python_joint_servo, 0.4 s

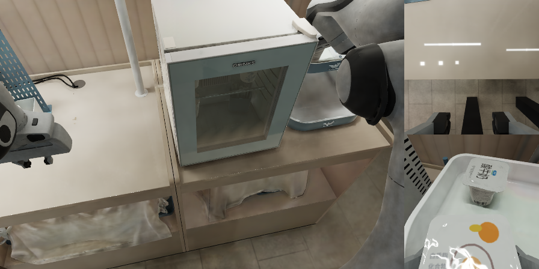R joints -2 33 -20 -93 50 143 -24, 728 -560 274, 52 14 -84, 28 -96 1, 54. L joints 2 -10 -2 -144 -1 134 45, 449 334 251, 0 0 -100, 0 -100 0, 39. Camera -3 0 833, 61 -13 -78, -20 -98 0
right.servo_j([-0.042, 0.577, -0.345, -1.617, 0.869, 2.501, -0.414])
right.gripper.move(0.054)
left.servo_j([0.038, -0.174, -0.038, -2.509, -0.009, 2.336, 0.785])
left.gripper.move(0.039)

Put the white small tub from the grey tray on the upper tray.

right.servo_j([-0.079, 0.616, -0.308, -1.582, 0.915, 2.507, -0.458])
right.gripper.move(0.050)
left.gripper.move(0.040)
